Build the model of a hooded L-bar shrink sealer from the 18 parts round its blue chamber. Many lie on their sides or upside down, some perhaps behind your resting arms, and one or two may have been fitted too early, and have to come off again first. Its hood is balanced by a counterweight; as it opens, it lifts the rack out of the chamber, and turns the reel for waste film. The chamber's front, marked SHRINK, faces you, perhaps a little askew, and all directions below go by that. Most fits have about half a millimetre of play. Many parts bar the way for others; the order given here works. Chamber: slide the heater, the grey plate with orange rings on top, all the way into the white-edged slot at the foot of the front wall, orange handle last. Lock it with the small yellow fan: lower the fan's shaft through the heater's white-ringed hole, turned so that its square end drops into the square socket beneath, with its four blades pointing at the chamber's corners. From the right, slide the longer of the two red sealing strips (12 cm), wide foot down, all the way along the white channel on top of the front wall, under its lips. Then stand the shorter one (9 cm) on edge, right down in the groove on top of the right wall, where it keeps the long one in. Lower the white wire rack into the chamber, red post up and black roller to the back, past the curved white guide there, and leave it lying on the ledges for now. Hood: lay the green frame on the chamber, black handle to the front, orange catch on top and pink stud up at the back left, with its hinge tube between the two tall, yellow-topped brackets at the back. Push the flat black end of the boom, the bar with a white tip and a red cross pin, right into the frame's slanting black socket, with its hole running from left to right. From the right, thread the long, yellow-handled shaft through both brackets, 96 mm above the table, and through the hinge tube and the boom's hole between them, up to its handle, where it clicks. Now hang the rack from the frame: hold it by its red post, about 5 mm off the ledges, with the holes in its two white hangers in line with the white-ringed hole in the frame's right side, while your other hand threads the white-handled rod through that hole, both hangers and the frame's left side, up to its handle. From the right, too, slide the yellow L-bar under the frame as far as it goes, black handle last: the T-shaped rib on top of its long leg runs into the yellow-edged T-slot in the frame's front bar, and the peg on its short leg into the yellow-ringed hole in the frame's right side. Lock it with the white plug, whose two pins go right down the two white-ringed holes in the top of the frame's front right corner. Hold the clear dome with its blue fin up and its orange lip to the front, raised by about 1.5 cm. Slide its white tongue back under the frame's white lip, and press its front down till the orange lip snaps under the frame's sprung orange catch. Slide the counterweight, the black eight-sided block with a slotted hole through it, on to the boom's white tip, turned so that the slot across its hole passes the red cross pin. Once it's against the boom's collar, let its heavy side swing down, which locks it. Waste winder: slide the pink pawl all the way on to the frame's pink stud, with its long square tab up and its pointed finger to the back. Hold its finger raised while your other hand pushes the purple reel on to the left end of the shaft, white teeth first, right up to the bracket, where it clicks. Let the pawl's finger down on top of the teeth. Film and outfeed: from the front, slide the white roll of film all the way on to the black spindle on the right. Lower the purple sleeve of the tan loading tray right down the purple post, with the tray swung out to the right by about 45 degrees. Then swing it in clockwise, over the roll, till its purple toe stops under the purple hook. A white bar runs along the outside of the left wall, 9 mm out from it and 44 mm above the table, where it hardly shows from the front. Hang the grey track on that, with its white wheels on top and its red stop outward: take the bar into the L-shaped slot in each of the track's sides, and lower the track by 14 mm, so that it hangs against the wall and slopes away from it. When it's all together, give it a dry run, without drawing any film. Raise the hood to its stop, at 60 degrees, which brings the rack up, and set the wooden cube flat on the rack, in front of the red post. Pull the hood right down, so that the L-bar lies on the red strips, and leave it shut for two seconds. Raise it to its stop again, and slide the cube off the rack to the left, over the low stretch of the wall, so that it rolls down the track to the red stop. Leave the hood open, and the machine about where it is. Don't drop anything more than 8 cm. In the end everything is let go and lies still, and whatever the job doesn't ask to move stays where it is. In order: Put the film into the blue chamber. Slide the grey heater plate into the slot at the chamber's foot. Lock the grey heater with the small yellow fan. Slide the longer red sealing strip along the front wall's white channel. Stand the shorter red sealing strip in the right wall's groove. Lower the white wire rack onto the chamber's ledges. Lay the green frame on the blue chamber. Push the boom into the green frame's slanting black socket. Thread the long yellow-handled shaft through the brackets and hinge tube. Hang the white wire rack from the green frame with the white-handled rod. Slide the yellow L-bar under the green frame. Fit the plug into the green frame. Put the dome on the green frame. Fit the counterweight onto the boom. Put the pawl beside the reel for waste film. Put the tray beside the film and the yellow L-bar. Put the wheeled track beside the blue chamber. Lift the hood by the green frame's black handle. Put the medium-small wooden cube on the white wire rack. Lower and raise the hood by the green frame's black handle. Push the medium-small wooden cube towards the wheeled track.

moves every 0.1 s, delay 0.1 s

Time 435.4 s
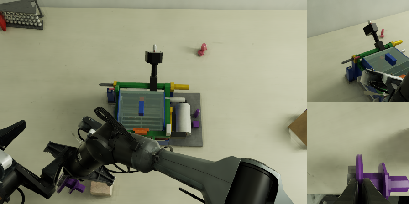C565 R460688289453588491583541461006 L455644299546532583587500451099

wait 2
R503497507498503501495
R505493513497507503495
R511486522495512505495
R516482529493517507495
R519481533492521509495 L498498509501497498500
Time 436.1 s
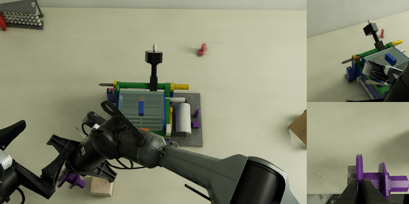C565 R463684293449586493578542453006 L455644299546532583587500451099

R520480534492522510495 L496497517502494496500
R520481533493521510495 L495497531502490491500
R520481532493521509495 L494500540502487488500
R514488523495516507495 L495501532501490490500
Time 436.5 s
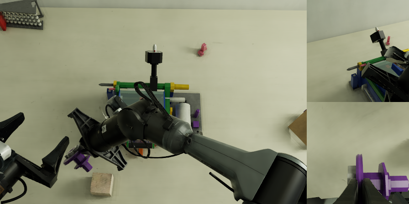C565 R469677303440580499561545435006 L454643306541527587591495459099

R516488523495516507495 L501504531501493487483
R519486525494518508495 L508507533500496484483
R525484530494520509495 L513510530499496482477
R518488523496515507495 L514509519499503485485
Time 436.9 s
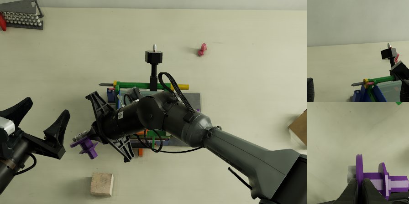C565 R475671310434575506545545423006 L455644317536522591592479468076

R518489523496516507495 L519511514498507485492
R521488523495518508495 L525517509494512484484
R528485528494521510495 L531522505491514482485
R531483530494522511495 L532523499489515482478
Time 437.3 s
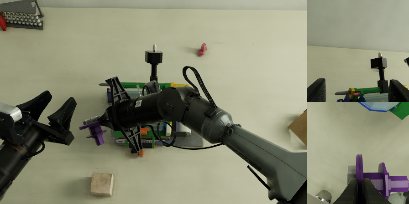C565 R482665317429569516524544414006 L462649321548518586583460461050

R532484529494522511495 L529522496489514483485
R532485527495522510495 L526521492488513485486
R530488524495520509495 L523520490488512487493
R524491519496516507495 L518517491490510490500
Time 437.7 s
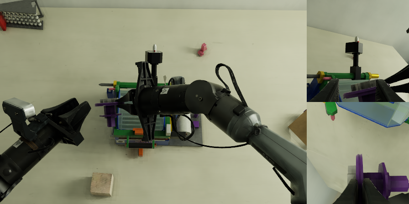C565 R491660324427563527503542409006 L470655320561520577571444458033

R515497513497510505495 L516515490490509491500
R508501507498506503495 L515515489490508491500
R504503505499504501495 L513515489490508492500
R503503504 L509512491492506495500
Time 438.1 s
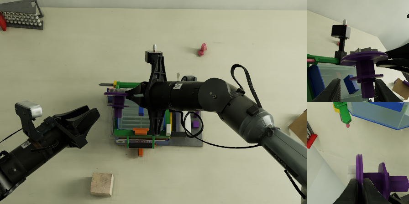C565 R494658326427561530495540408006 L475659317569521569561432460033

R503503504 L508510491493506496500
R503503504 L508509491493505496500
R502503503 L508510491493505495500
R502501502 L507510491493505496500
